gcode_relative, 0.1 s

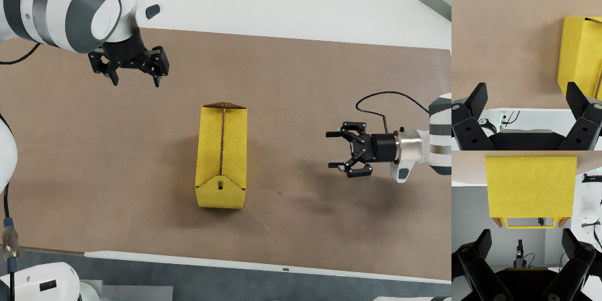R 423 -250 141, -2 98 -19, -100 -2 0, 87. L 450 216 342, 0 -1 -100, 3 -100 1, 87. Camera 8 1 965, 43 2 -90, 7 -100 2

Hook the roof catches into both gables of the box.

M2
